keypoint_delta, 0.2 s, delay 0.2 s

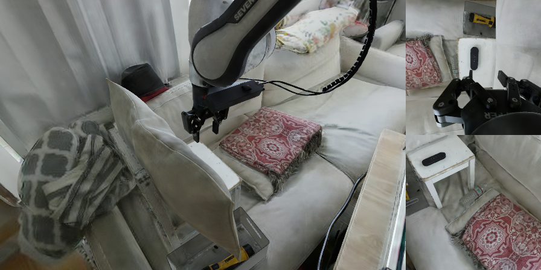R -18 436 452, -7 99 -9, -81 -11 -58, 63. Camera 925, -4 69 72, 100 6 0

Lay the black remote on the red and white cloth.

R506558501510497514503505508
